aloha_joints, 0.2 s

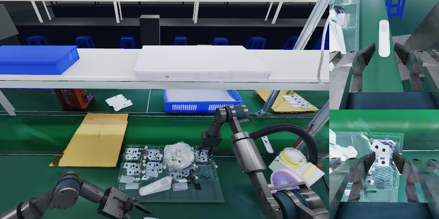R joints 142 -95 -97 -58 -1 98 11, 566 -219 65, 21 -3 -98, -4 -100 2, 46. L joints -90 -68 140 -118 -42 70 45, 264 75 35, -9 -65 -76, -99 14 0, 52. Torso joints 28. Base. Camera 49 2 797, 78 0 -63, 0 -100 0
[-1.575, -1.187, 2.447, -2.052, -0.741, 1.230, 0.793, 0.56, 2.481, -1.656, -1.697, -1.004, -0.011, 1.707, 0.185, 0.49, 0.028, 0.000, 0.000, 0.000]

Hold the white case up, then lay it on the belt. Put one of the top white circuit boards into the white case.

[-1.575, -1.187, 2.447, -2.052, -0.741, 1.230, 0.793, 0.57, 2.481, -1.656, -1.697, -1.004, -0.011, 1.707, 0.185, 0.50, 0.028, 0.000, 0.000, 0.000]
